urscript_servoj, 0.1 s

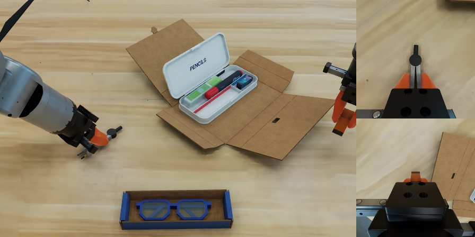R joints 28 113 -93 70 0 -117, 319 -241 129, 0 0 -100, 57 82 0, 17. L joints -26 110 -46 -2 -6 12, 359 202 15, 36 -30 -88, -64 -77 0, 18. Camera -62 19 521, 69 4 -72, 4 -100 -1
servoj([0.4916, 1.9662, -1.6184, 1.2207, -0.0079, -2.0437]) # right
rq_move(207) # right
servoj([-0.4478, 1.9223, -0.8049, -0.0355, -0.0977, 0.2154]) # left
rq_move(205) # left

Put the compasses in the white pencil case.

rq_move(255) # right
servoj([-0.4478, 1.9235, -0.8041, -0.0384, -0.0990, 0.2151]) # left
rq_move(255) # left
